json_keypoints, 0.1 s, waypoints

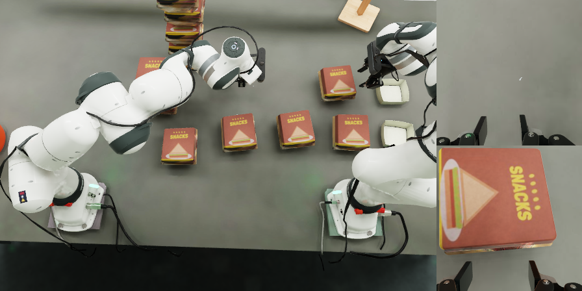R 487 -595 96, 9 32 -94, 100 1 10, 64. L 493 -107 90, 30 -16 -94, -95 -1 -30, 40. Camera -222 -20 1242, 33 1 -94, 3 -100 0
{"right": {"points": [476.6, -633.2, 208.8, 445.5, -595.1, 91.5, 529.4, -594.6, 99.7]}, "left": {"points": [457.6, -87.1, 203.2, 464.6, -107.2, 81.4, 521.7, -106.4, 99.2]}}

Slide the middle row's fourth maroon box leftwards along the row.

{"right": {"points": [484.1, -625.7, 149.9, 453.3, -585.0, 33.4, 537.1, -583.9, 42.1]}, "left": {"points": [463.6, -92.3, 155.3, 472.2, -114.4, 33.9, 529.1, -113.5, 52.6]}}
